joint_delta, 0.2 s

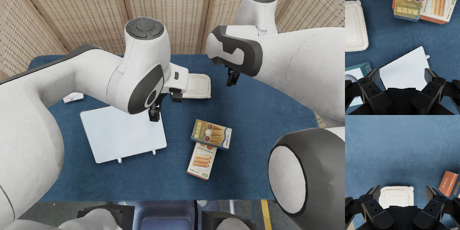R joints 6 16 -3 -114 0 129 49, 594 -213 171, -2 -1 -100, -100 0 2, 85. L joints -9 -12 -17 -139 -5 127 26, 410 44 239, 0 -1 -100, -100 6 0, 85. Camera 137 -19 826, 38 2 -92, 6 -100 0

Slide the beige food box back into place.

R497499500496506511490501 L500500500500500500500501
